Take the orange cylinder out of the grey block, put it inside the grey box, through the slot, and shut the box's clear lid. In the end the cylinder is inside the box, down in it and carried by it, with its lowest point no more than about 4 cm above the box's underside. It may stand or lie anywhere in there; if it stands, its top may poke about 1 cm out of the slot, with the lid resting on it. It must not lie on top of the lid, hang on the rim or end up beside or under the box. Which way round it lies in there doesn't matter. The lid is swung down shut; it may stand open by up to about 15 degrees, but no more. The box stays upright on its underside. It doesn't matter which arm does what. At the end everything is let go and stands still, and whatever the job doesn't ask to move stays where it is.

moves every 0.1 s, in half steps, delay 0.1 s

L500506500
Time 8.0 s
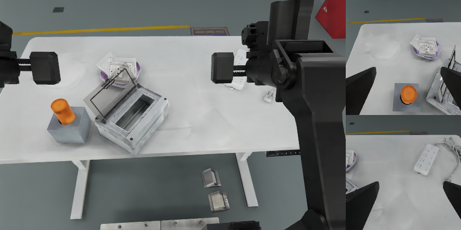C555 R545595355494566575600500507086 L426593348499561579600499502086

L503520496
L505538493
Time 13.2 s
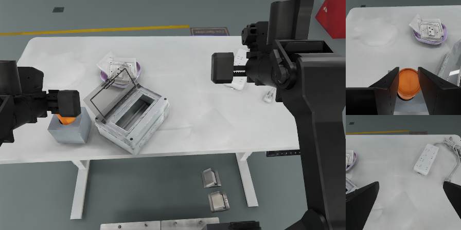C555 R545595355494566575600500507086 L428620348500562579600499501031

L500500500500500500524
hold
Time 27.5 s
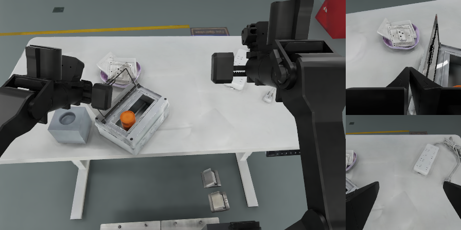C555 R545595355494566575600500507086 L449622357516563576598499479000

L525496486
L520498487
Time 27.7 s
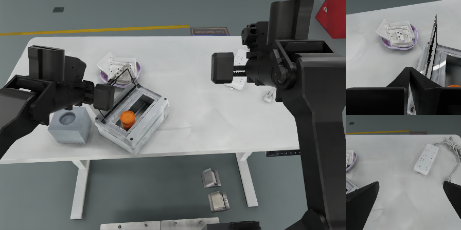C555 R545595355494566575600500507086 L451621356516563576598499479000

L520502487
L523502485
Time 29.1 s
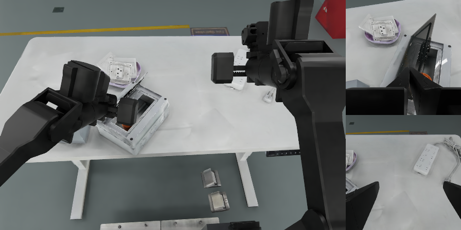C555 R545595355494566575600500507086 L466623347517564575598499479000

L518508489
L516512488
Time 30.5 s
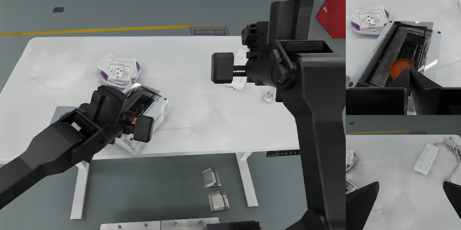C555 R545595355494566575600500507086 L475632341517564575598500479000

L497476493
L500478490500500500540
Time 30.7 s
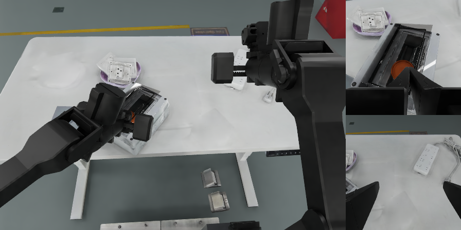C555 R545595355494566575600500507086 L475629340517564575598500479000

L498476489500500500540
L496472485500500500540
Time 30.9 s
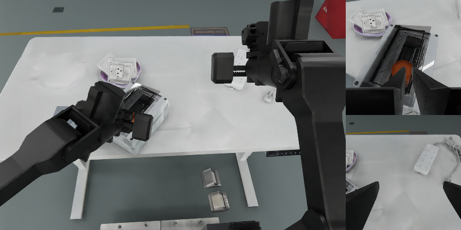C555 R545595355494566575600500507086 L475627339517564575598500479019

L497482491500500498530
L497482491500500498513
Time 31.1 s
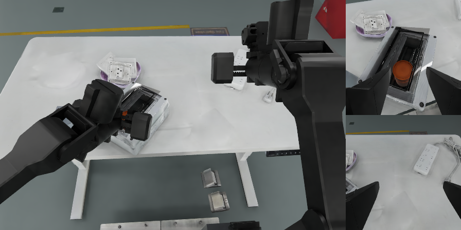C555 R545595355494566575600500507086 L474625338517564575598500479051

L496480485500500500505
L497474481
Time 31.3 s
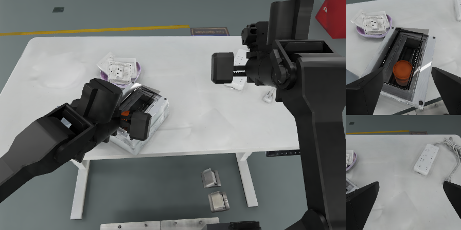C555 R545595355494566575600500507086 L474623337517564575598499479061

L498484489
L500494498
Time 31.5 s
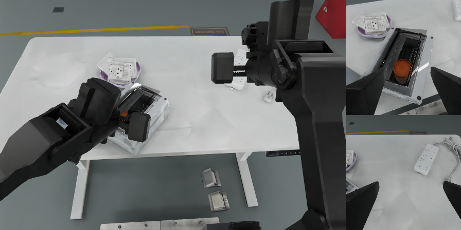C555 R545595355494566575600500507086 L474621336517564575598499478059

hold
hold
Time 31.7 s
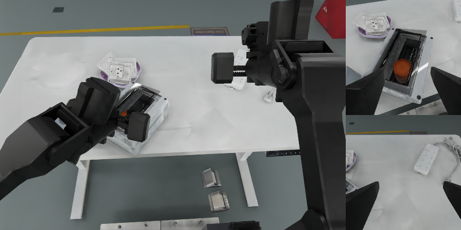C555 R545595355494566575600500507086 L474621335517564575598499478059

hold
hold
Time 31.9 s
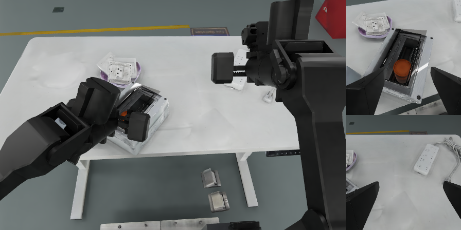C555 R545595355494566575600500507086 L474621335517564575598499478059

hold
hold
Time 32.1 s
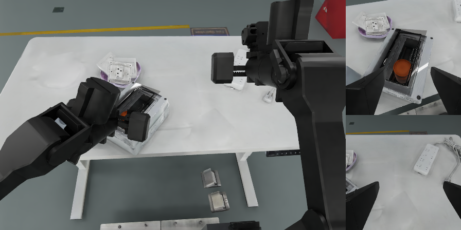C555 R545595355494566575600500507086 L474621335517564575598499478059

hold
hold
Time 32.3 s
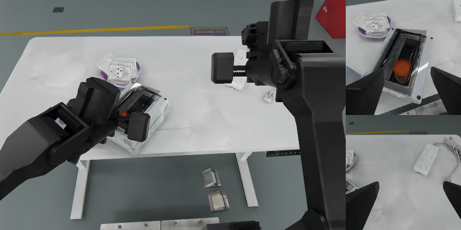C555 R545595355494566575600500507086 L474621335517564575598499478059

hold
hold
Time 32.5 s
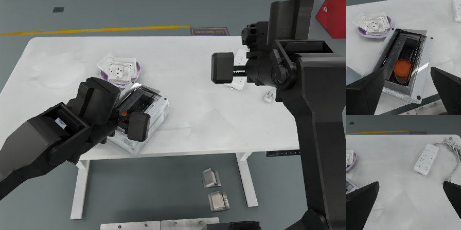C555 R545595355494566575600500507086 L474621335517564575598499478059

hold
hold
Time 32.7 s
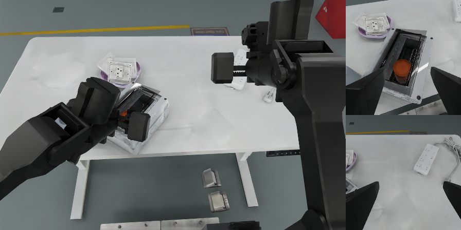C555 R545595355494566575600500507086 L474621335517564575598499479059

done
